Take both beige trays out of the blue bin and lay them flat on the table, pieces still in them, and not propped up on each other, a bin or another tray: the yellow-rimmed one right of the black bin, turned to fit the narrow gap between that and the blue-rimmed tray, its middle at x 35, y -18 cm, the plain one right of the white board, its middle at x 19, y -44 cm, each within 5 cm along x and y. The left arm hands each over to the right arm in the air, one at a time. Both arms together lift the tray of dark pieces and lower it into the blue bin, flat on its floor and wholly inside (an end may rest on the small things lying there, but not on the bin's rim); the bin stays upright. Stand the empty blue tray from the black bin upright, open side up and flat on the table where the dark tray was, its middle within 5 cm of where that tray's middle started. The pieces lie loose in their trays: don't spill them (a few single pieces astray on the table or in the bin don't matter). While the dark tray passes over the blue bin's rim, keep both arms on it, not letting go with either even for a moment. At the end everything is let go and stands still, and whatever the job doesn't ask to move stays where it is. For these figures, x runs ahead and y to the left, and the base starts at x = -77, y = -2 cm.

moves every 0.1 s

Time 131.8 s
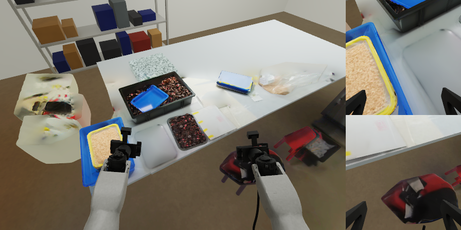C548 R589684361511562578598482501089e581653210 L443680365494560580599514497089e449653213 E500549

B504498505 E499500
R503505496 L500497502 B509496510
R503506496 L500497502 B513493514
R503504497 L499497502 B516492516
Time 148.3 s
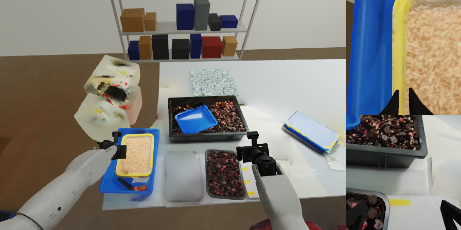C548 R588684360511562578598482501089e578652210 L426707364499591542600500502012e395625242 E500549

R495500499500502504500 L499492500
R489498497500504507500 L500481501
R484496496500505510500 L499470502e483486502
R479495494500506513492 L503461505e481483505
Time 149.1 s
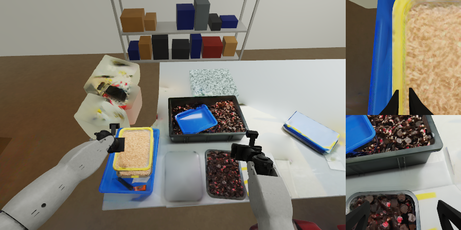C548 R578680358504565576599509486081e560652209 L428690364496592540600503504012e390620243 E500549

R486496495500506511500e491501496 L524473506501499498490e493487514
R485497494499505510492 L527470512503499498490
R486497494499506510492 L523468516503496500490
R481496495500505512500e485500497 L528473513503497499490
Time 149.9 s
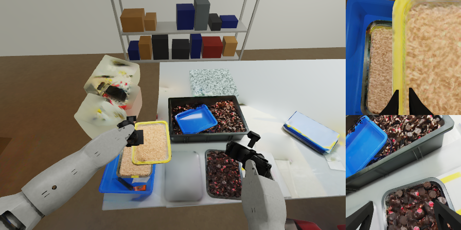C548 R567675354497566575588538470071e548651208 L451678366494592539599502511012e393616256 E500549

R486498497500503508492e504502495 L523483515503498498490
R489499496500503507500 L519486513502498499490
R501500497499503503500 L515487514503497500490e494465533
R494499496500504506500e504502496 L518485517504497499490e498466535
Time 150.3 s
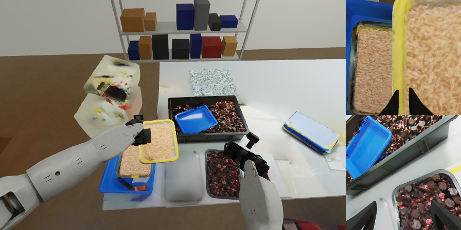C548 R563674353494566575582546466065e546650206 L459678367494592539599502512012e392607266 E500549

R490499498500502505500e515504494 L518484517504497499490e500466534
R491498497500503506500 L524485516503497499490e506467536
R500500497499503503500 L521487515503497499490e507471532
R492498496500504506500e503502495 L528486517503497499490e513472536
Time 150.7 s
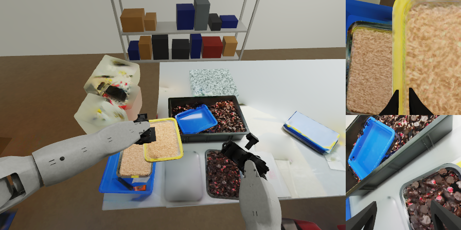C548 R560673352492566575577552463065e547651205 L463678368492592539599503516012e392597276 E500549

R490499497500502505500e515504494 L526486516503498499490e513478529
R490499496500502506500 L531485517503498499490e517479530
R495499495499505508492 L536487517503497499490
R487497494499506511492e495500494 L541488517503497499490
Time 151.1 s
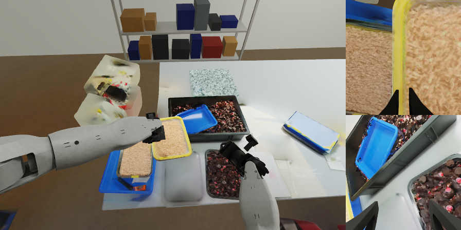C548 R556671351489565575569559459059e547651204 L474678370490592538598503520012e399589287 E500549

R479495495500505512500e500501493 L544485519504498498490
R489498497500502506500e511503494 L531485515503499498490e520488520
R498500496499505505500 L529490512502499499490
R491498495499505508500 L532495510502497500490
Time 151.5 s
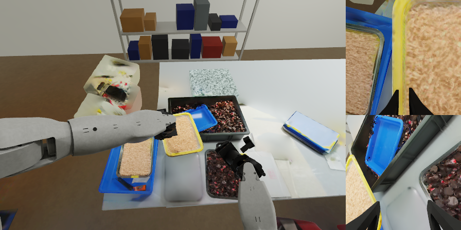C548 R551669350486564576560566455057e548650202 L485676373489592539597502523012e408583297 E500549

R484496495500506511500e499500493 L534494513502497500490
R486498497500503507491e517504494 L531489512503500498490e522492515
R490498495500503507491 L532487512503499498490
R495498494499507509500 L528493511502497499490
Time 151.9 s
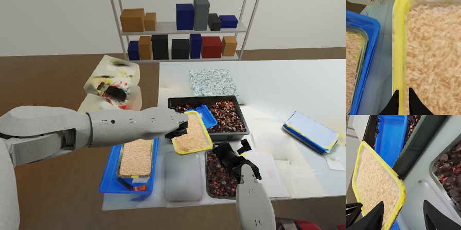C548 R547668349484561578547574452047e549650200 L496676376489591539597501525012e418581302 E500549

R487494494499506510500e507483491 L522495508501497500490
R479491494499504511500e512491492 L522491504
R488493494499504509500 L519491504
R496496495499506508500 L514492505
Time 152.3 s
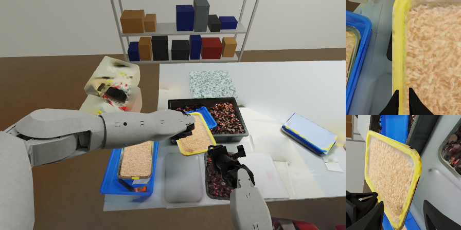C548 R545669348479559578533579449047e555649198 L507680377488591539596502527012e430584304 E500549

R493497496499503506500e517490494 L508493505e510494501
R491494497500502506494e526495496 L507492503
R495496497500502504494e527500497 L505492504
R501498497499503503500 L504494504
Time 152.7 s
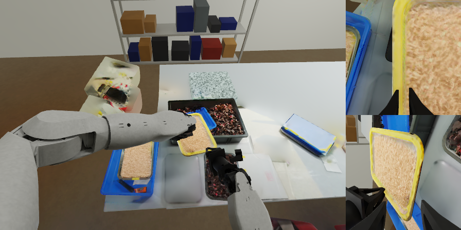C548 R536671349478557579523582447042e554651198 L502682379487591539596502527012e425586307 E500549

R496497498499502504500 L504494504
R493497498500502504500e515500500 L504494503
R493497498500502504500e521501500 L504495503
R497498498500501502500 L502495503
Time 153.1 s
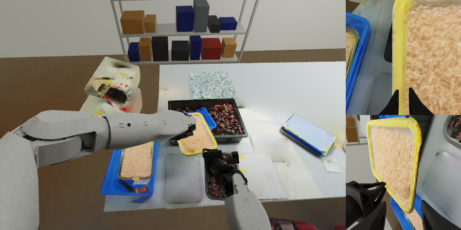C548 R531671347476557579517582446042e557651197 L502682380488591539596501527012e426586307 E500549

R504498500 L502496502
R500497500e504499500 L501497502
R500497500e504499501 L500497502
R500498500 L501497501
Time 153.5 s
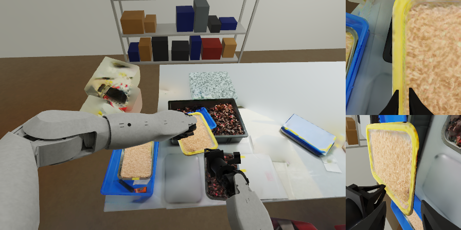C548 R533671348477557579516582445042e559651197 L503682380488591540596501527012e426586307 E500549

L500497501
R500498500 L500498500
R499498500
R500498500
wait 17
R497505507500501501500
R495512513
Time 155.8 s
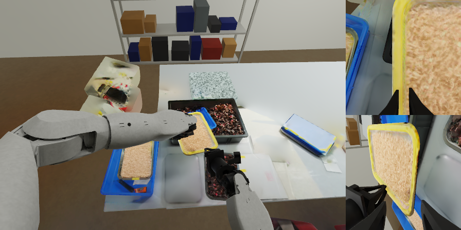C548 R533672349477556580516583446042e559651198 L503682380488591540596501527012e426586307 E500549

R493519519499501501500e507502520
R493518521499501501500e510502523
R495513520
R501507514500501500500
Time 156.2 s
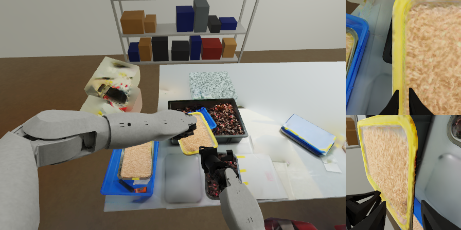C548 R529679355477557579514582445042e561652205 L503682380488591540596501527012e426586307 E500549

R499506511
R498506511e510500513
R498506511e513500514
R500503510
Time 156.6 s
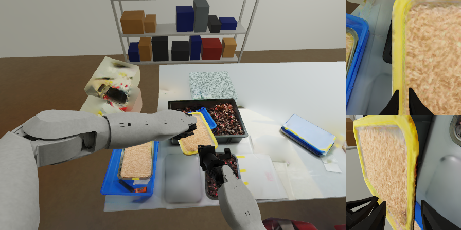C548 R528681359477556579513582445042e563653209 L503682380488591540596501527012e426586307 E500549

R500503508
R500502504
R500501505
R499502506e507499508
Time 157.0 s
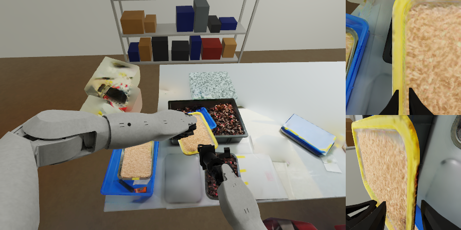C548 R528683360477557579514582445042e563653211 L503682380488591540596501527012e426586307 E500549

R498502508e508499510
R499501506
R501499503500500500460
R501499501500500500460
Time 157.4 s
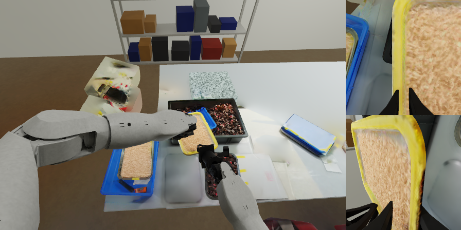C548 R528684362477557579513582445019e565653214 L503681381488591540596501527012e426586307 E500549

R500499501500500500475
R501498501500500500490
R501498501500501500490
R500499501500501500490
